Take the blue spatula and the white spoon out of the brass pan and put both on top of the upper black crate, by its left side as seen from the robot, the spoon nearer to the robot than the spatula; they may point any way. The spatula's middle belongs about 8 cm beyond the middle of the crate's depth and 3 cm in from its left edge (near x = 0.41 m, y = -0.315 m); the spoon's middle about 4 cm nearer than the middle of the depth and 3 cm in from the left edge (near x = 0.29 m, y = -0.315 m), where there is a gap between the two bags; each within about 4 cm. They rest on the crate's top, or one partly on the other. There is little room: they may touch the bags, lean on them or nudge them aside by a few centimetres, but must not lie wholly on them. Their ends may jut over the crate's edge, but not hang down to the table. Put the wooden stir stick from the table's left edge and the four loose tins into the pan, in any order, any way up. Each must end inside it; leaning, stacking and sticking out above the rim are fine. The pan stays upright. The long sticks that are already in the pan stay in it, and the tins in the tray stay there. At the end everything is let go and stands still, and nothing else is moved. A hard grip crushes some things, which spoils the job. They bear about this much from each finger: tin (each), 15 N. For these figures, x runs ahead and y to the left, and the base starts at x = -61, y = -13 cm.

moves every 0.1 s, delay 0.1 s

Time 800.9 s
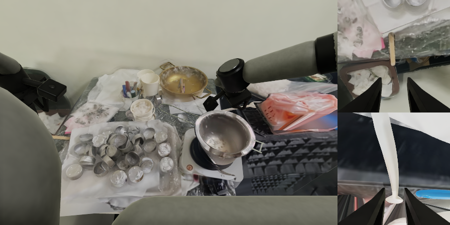C546 R566600358554583511479501598024e582511294 L411579327500600500484500401032e415500240

R499500504
R500500504
R499501502
hold
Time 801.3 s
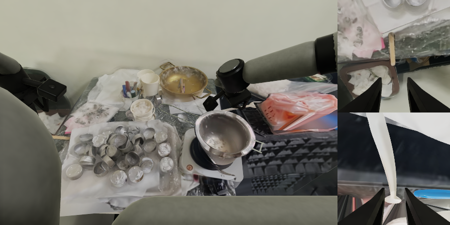C546 R566600359554583512478500598025e582511294 L411579327500600500484500401032e415500240

hold
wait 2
R493488499 L499512501
R486476497 L498524502
R487466498496497507500 L497540503
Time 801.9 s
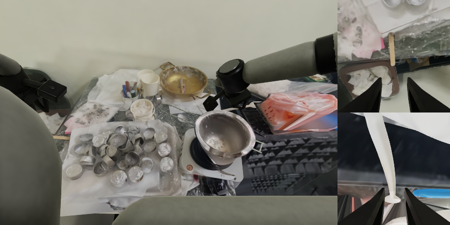C546 R565599359554583513478499598025e582510293 L411581327499600500484500401032e415501241

R489463500493493515500 L499551503
R503459501491492520500 L499544502
R511459500490492523500 L499531502
R510459501489491525500 L499514503
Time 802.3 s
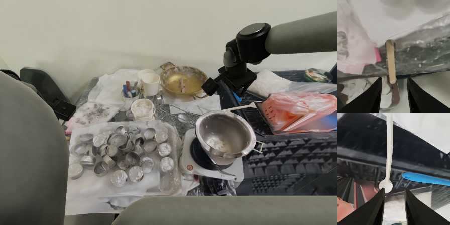C546 R559584359533594510465503594025e589503286 L410598327500600499483499401032e413506247

R509460501489490525500 L499504502
R509465500488491524500
R508469497488491522500 L499500502
R505479497491493516500 L499500502
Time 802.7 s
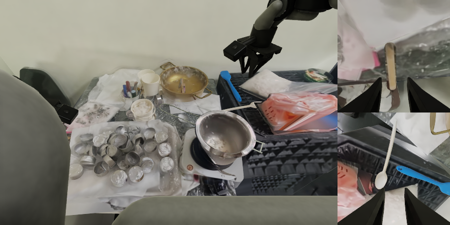C546 R561567361498600499450500587025e598502279 L410600327500600499483499401032e413507248

R503487497494495510500 L499499502
R501496497496498505500e496497502
R499500497498499502500e496496501
R498498499
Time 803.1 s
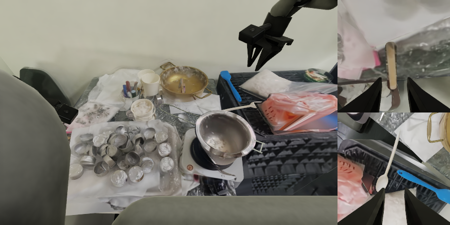C546 R564563360486599491447500585025e599503279 L410600328500600499484499401032e413507248

R494494501
R496496500
R496497500
R497497500
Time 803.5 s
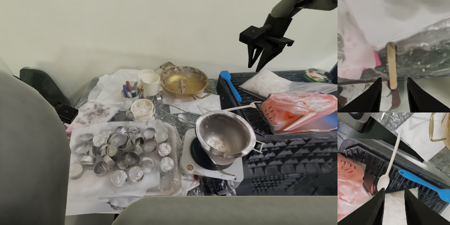C546 R564563360486599491447500585025e599503279 L410600328500600499484499401032e413507248

R497498500
R498499500
hold
hold
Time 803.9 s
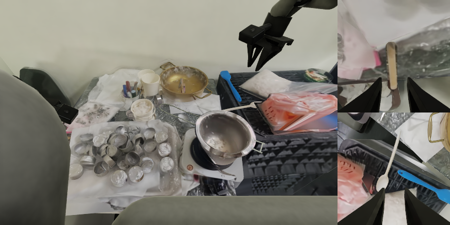C546 R563562360486599491446500584025e599502279 L410600328500600499484499401032e413507248

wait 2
L500502501
L499505501
L500506501
L500506500
L500507499
L499507499
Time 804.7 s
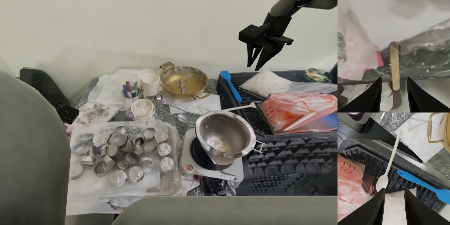C546 R563562360485599491446500584025e599502279 L409601329500600500483500401032e412508249

L500507500
L500507500500499500500
L500507500
L500505499
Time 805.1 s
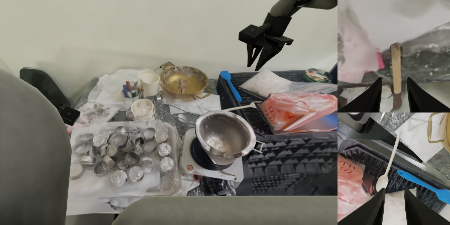C546 R563562360485599491446500584025e599502279 L409604330500600501484501401032e412509250

L501505499
L500506499
L500507499
L500508498
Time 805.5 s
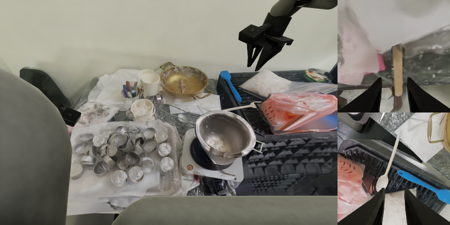C546 R563562360485599491446500584025e599502279 L409605330499600501484501401032e412509251

L500507498
L500506498
L501506498
L501507498
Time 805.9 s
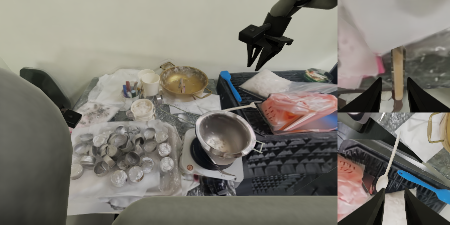C546 R563562360485599491446500584025e599502279 L409607330499600501484501401032e412510252

L501506497
L500500500
hold
L500500499
L501501498
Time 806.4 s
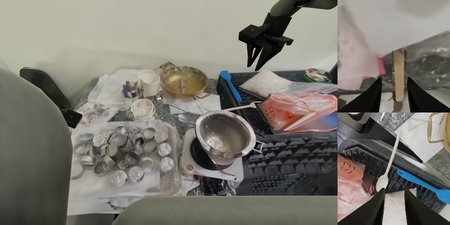C546 R563562360485599491446500584025e599502279 L409607330499600501484501401032e412511252

L501501498500500500495
L501501498500500500495
L500500499500500500490
L500500498500500500490
L500500498500500500490
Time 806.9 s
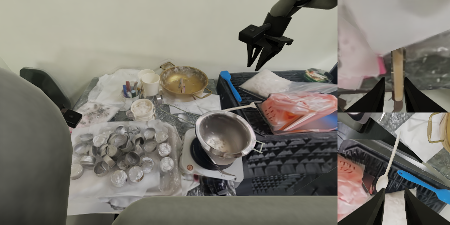C546 R563562360485599491446500584025e599502279 L409607330499600501485501401021e412511252

L501500499500500500491
L500500499500500500492
L500500499500500500493
L500500499500500500495
